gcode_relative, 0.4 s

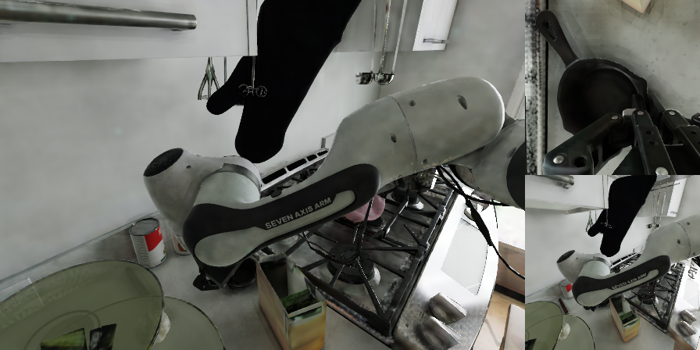R 641 326 25, 0 -28 -96, -16 95 -28, 9. Camera 274 561 503, 65 -62 -43, -69 -72 -1

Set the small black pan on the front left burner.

G91 G1 X-3.2 Y18.6 Z31.6 A-7.2 B-0.8 C0.2 S0.2
